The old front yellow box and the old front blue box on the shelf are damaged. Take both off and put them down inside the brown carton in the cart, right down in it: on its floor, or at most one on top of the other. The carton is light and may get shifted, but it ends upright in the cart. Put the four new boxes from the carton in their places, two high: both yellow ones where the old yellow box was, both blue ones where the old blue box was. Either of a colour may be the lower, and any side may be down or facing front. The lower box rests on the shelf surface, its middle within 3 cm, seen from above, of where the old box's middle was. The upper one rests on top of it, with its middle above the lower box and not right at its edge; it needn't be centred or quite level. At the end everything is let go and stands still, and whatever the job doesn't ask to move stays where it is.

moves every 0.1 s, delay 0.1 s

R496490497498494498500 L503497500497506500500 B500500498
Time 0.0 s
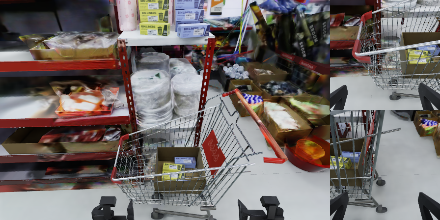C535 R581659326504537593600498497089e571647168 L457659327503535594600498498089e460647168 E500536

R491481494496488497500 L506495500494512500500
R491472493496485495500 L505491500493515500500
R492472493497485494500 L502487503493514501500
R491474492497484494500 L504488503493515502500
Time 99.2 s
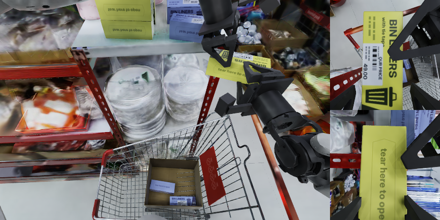C553 R544564335481502598500400502046e650573230 L535562340545588483464500407068e406524328 E521553

R499498500e498508497 L500507500500500500460e500510502
Re499507497 L500503500500500500460e501507502
L500501500499500500473
L499500499499500500486
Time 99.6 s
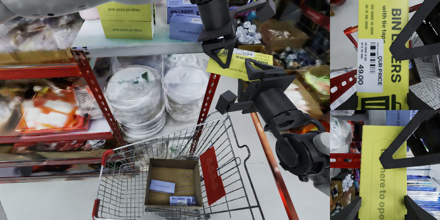C553 R544563335481501598500400501046e649575230 L535565340544588484464501407044e406527329 E521553

L500498499499501500486
L500498499499501500486
R500499500500499499530 L499498499
R501499500500499499530 L499498499
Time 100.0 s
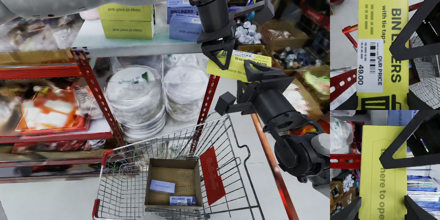C553 R544563335481501598500400501049e649575230 L535565340544588483464500407043e406527329 E521553

R501499501500500500523
R501500501500501500505
hold
hold
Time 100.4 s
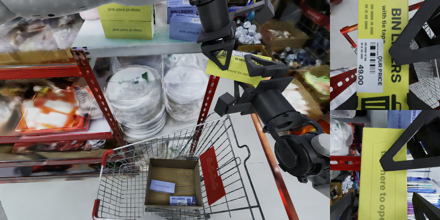C553 R543563334480500598499400500074e650575229 L535565339543588482464498407043e405527329 E521553

hold
R515499496 L489500501
R530499493 L477501500
R529499494 L479501501
R532503494e509499462 L478500501
R530500492e508499459 L476500500e479511489
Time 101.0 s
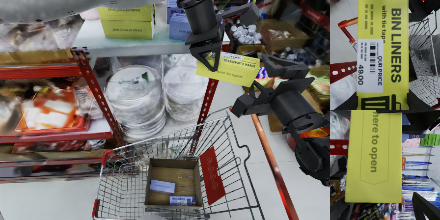C553 R553562333481499598499400499074e653573219 L528567340544588482465498407043e400529326 E521553

R523502492 L480498499e483511492
R529502495 L487513500
R528495496 L492532496499499499490
R531491496 L492541493498500498490
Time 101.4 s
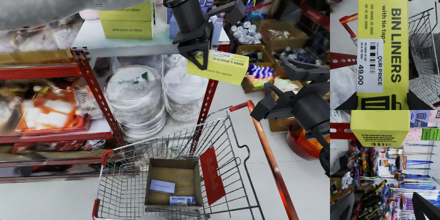C553 R561562331480500598499400500074e655571207 L522568340545588484465501406043e394533323 E521553

R523494498 L493528494
R526493500 L494525497
R528487501 L494528497499500498490e491522495
R534482500 L493534495e489527493
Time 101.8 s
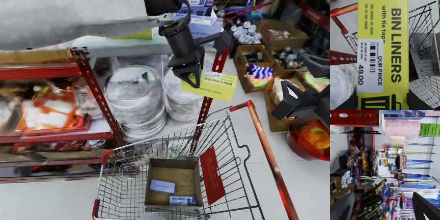C553 R570559330479501598499400501074e657567198 L520580339546587482465500406043e390540321 E521553

R528489500 L493530494e491522494
R514493501 L492534494498500499490
R501498500 L493533495
R497498500 L493535494499500498490
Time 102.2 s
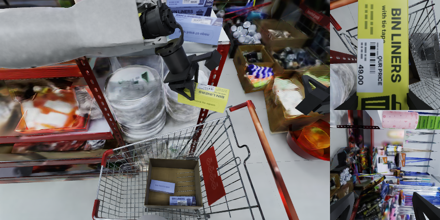C553 R580556330481500598498400500074e658563191 L518592337548586481464499407043e388547319 E521553

L494524496
L494527494e494518494
L495530494500500499490e494520493
L495537493500499498490
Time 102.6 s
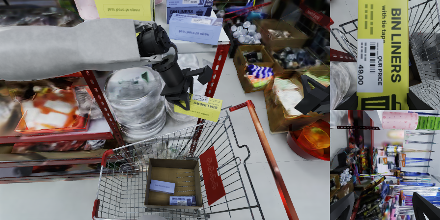C553 R579556330481500598499400500074e658563192 L516602336550585482465500406043e385552317 E521553

L494532492
L494530492
L498528495501499498490
L497533495e495519492
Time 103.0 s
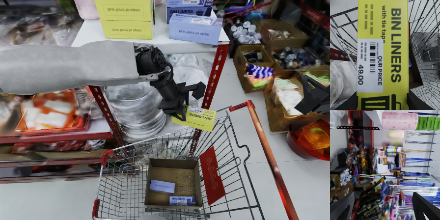C553 R579556330481500598499400500074e658563192 L514615335551584482467501406043e383558315 E521553

L495526491e496517493
L495530491499499500490
L497534491
L497536492500498500490
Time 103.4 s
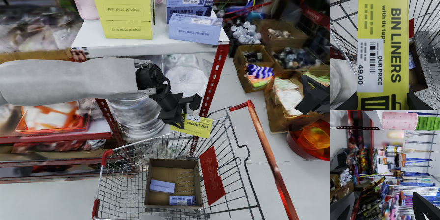C553 R579556330481500598499400500074e658563192 L513626333552584484468502405043e382564313 E521553

L498523494
L498525492500498500490
L500530494502498499490e500518494
L500536492502498500490e500522493
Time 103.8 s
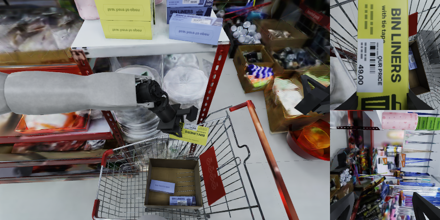C553 R579556330481500598499400500074e658563192 L512636331553584487471503404043e381568311 E521553

L499529490
L499533488499498501490
L500533491501497500490
L502535493502496500490
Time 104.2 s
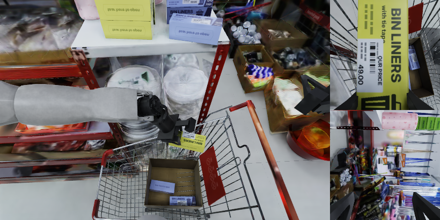C553 R579556330481500598499400500074e658563192 L511648329553585491475505403043e381574309 E521553

L500524491
L500526490500498501490e503517495
L501530493502497501490e504520494
L502537492503496501490
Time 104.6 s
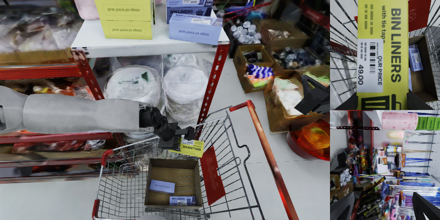C553 R579556330481500598499400500074e658563192 L511658328553585495479508403043e382579308 E521553

L500530487
L499528487499498501490
L502529493502497500490
L503534494503496501490
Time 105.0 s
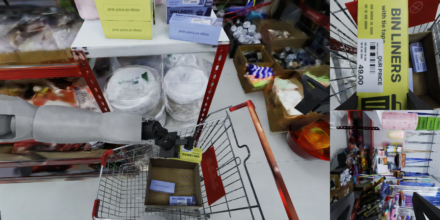C553 R579556330481500598499400500074e658563192 L511671325551586500483510402043e384585307 E521553

L502525490
L501526488499498501490e505518492
L502530491501497500490e506521491
L502537494503496501490
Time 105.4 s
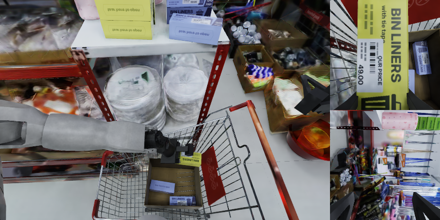C553 R579556330481500598499400500074e658563192 L512681324550586504488512402043e387591306 E521553

L500529488
L501527489499499501490
L503529494501498500490
L503535498502497500490
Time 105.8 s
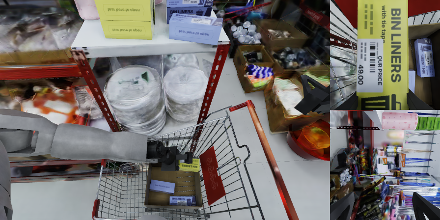C553 R579556330481500598499400500074e658563192 L511694321548587507491513401043e389598303 E521553

L502524494
L501525492e506516491
L502529496e509519490
L501538498501499500490
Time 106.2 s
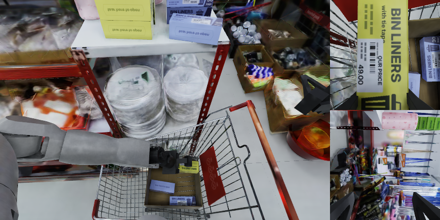C553 R579556330481500598499400500074e658563192 L512704321548587510493515401043e393604301 E521553

L501526494
L502525494
L504529497
L502535501
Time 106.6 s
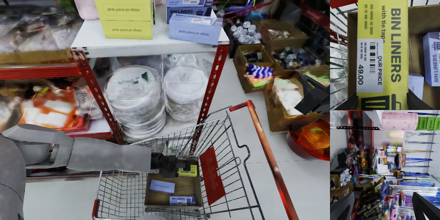C553 R579556330481500598499400500074e658563192 L511717320548587510494515401043e396610299 E521553

L502524499
L502519497
L503517496
L503517496e508512492
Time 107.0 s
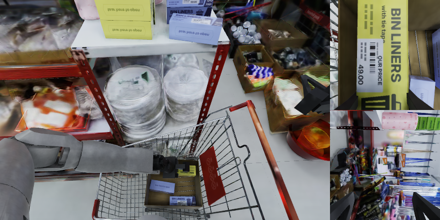C553 R579556330481500598499400500074e658563192 L512726322548587511494516401043e400614298 E521553

L501515496e505511491
L501513495
L501509495
L503506498
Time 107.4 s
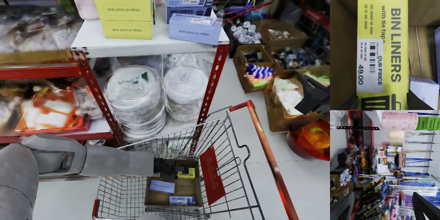C553 R579556330481500598499400500074e658563192 L511733321547587511494515401043e403618296 E521553

L502506499
L503506498
L502507497
L502504497
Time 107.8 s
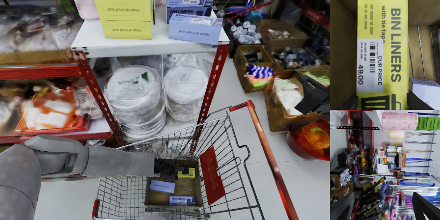C553 R579556330481500598499400500074e658563192 L512735322548587511494516401043e404619296 E521553

L502501497
L501500497
L501500497
L501499498
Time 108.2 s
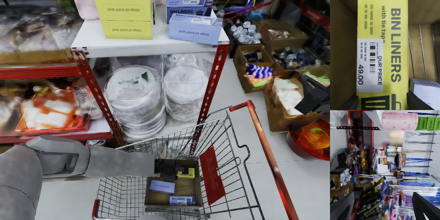C553 R579556330481500598499400500074e658563192 L512736322548587511494516401043e405620295 E521553

hold
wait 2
L502513500501499500490
L504524501
L504524499
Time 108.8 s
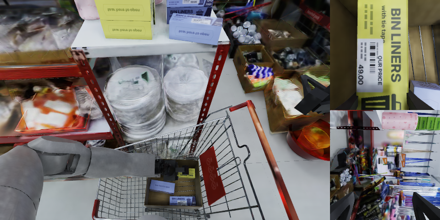C553 R579556330481500598499400500074e658563192 L512739322548587512494516402043e406621295 E521553

L503519498
L504515499501500500490
L502514501
L502508501
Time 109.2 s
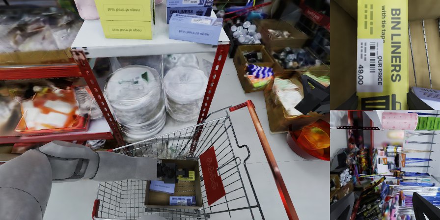C553 R579556330481500598499400500074e658563192 L513747322548587512494517402043e411625293 E521553

L501506501
L500506501
L501507500
L500507499e504505493
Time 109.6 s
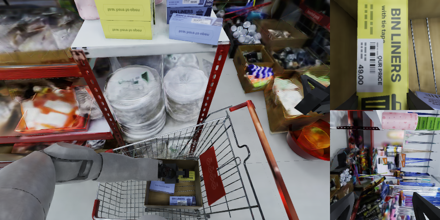C553 R579556330481500598499400500074e658563192 L514750322548587512494517402043e413627292 E521553

L500505499e503505493
L500505498
L500504499
L501501502500499500521
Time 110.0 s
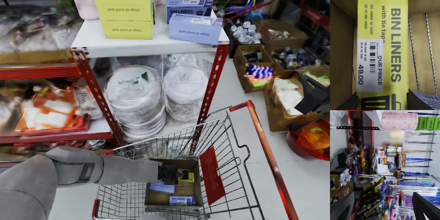C553 R579556330481500598499400500074e658563192 L513753321547587512494517402043e415629291 E521553

L501499502500499500521
L501498502500499500517
hold
hold
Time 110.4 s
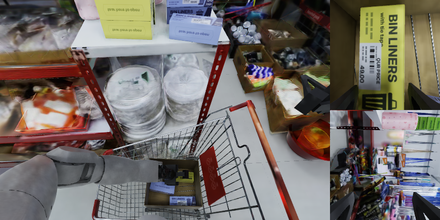C553 R579556330481500598499400500074e658563192 L514753322548587513495517402063e415629291 E521553

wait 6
L500482500
L500464501
L500452502
L497452508
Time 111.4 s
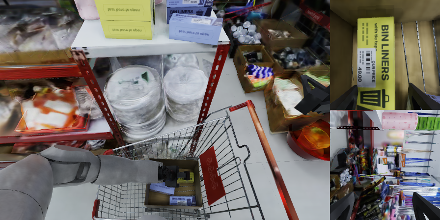C553 R579556330481500598499400500074e658563192 L514746318547587511494515401063e411626291 E521553

L490469498495500501487
L484488482488500502487
L486499486491500502493
L485501481491500502488
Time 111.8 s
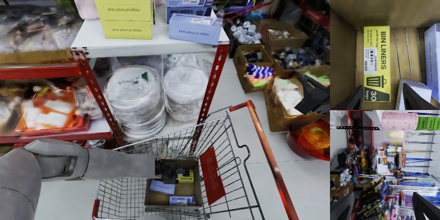C553 R579556330481500598499400500074e658563192 L512736316547588503495507400049e404621293 E521553

L482501472487500502487
L486500478490500502493
L483502480490501503487
L483501474486501502487
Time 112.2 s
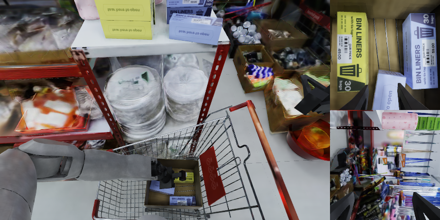C553 R579556330481500598499400500074e658563192 L506737307545589490495491401034e401619292 E521553

L488500482491500501493
L484501482491500502487
L481501474487501503487
L486501480490500502493
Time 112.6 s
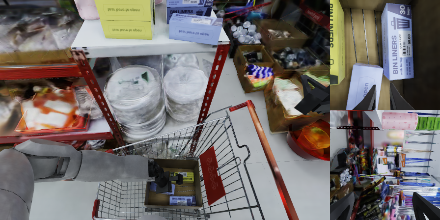C553 R579556330481500598499400500074e658563192 L502737298543587475494475403013e399619292 E521553

L487508483492500502491
L486514480490500502491
L489522484493501502500
L497526488
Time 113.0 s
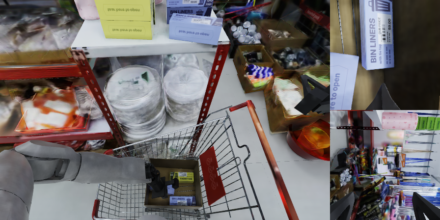C553 R579556330481500598499400500074e658563192 L496741290540584463495462408000e399620291 E521553

L503526492
L505525494
L508518495
L511511496
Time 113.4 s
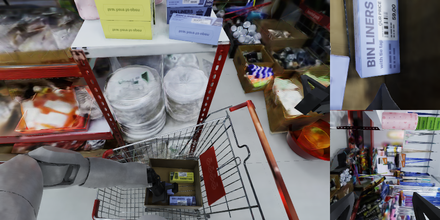C553 R579556330481500598499400500074e658563192 L497751288540583462495461408000e405625289 E521553

L515504498
L518500499e510507496
L516498503e508505496
L514498504502500500500
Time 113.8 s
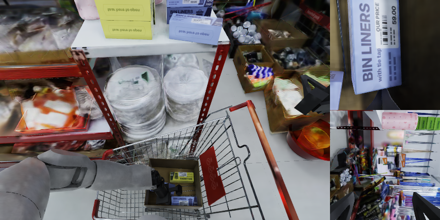C553 R579556330481500598499400500074e658563192 L502754286539583461494460408000e409628288 E521553

L510498509504500499500
L509498515505500499500
L508497519506499499500
L509497521507499498500
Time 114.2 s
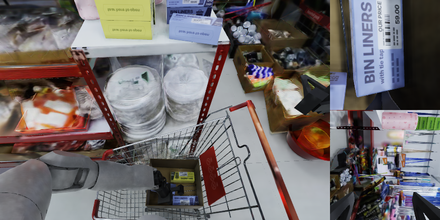C553 R579556330481500598499400500074e658563192 L503754287538585464495463407000e411629287 E521553

L508496522507500498500
L508496521506500499500
L502491518505500499500
L496487514503500499500
